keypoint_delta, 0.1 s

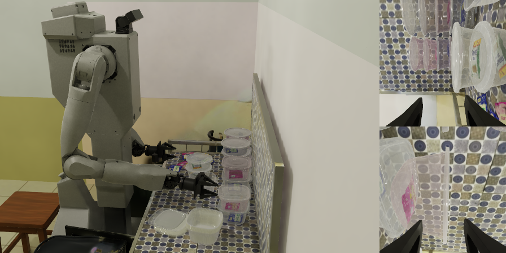R 114 855 1513, 95 5 -31, 5 -100 -1, 45. L -87 869 1955, 98 0 -19, 0 100 0, 46. Camera 996, 0 34 94, 100 0 0

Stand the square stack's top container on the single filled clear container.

R476500508500505501500496501 L500500500500505500500496500
